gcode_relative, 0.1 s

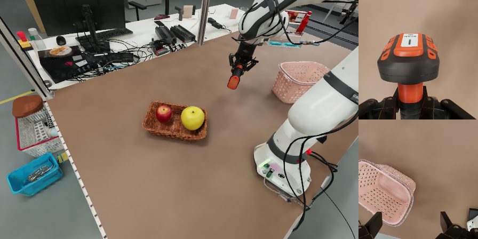R 231 -289 370, -11 31 -95, -3 -95 -31, 88. L 400 325 167, 1 0 -100, -89 -45 -1, 34. Camera 2 1096 671, 48 -46 -75, -63 -77 8

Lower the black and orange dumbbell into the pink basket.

T2 G91 G1 X-6.2 Y-10.9 Z7.4 A0.0 B0.3 C-1.8 S0.2
